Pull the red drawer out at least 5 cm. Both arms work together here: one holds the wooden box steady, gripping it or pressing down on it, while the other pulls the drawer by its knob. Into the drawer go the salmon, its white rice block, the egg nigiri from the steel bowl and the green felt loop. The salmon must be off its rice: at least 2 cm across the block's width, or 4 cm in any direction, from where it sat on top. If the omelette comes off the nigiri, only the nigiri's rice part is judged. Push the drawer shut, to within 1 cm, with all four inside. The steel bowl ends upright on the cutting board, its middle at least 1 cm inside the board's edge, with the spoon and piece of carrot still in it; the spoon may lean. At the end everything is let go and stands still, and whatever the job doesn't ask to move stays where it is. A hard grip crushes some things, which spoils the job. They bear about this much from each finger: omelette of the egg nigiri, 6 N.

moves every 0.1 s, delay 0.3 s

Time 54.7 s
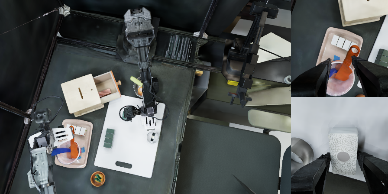C576 R513818297498598480497520598038 L419761287491591541598500521029

R492443507503497501490 L500492500
R486433509504496501490 L500492500
R480432512504496501490 L500492500
R467443520505496501490 L500492500
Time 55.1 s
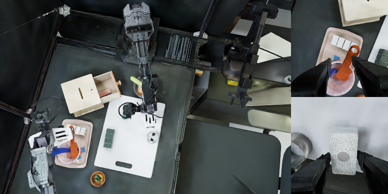C576 R512809300497598483496517598038 L419761287491591541598500521029

R457454527506495501490 L500492500
R455469529505496502490 L500493500
R459480527505498501490 L499494500
R464486526505497501490 L500494501
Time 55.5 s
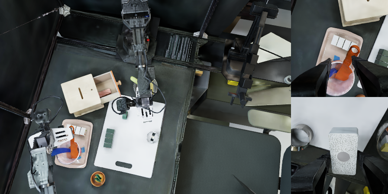C576 R505789305497599489488510599038 L419761287491591541598500521029

R474493519504498501490 L500495500
R473497521504499501490 L500494500
R470498524505497501490 L500494500
R464498528506497501490 L499494500
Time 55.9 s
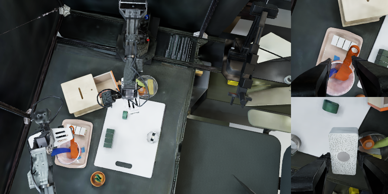C576 R492781314496600494482505598038 L419761287491591541598500521029

R472500521504499501490 L500495500
R473502522504499501490 L500495500
R470504524505498501490 L500495500
R465505527506498501490 L499494501
